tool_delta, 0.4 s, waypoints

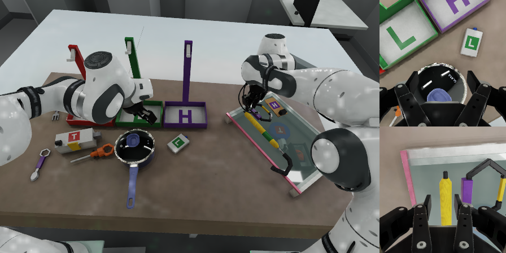R 334 716 624, 3 99 -10, 87 2 48, 38. L -149 648 483, 17 96 20, 84 -4 -54, 83. Camera 851, 4 82 57, 100 -5 0

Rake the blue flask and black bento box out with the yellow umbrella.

R504504518497500497501 L503541551497508511499
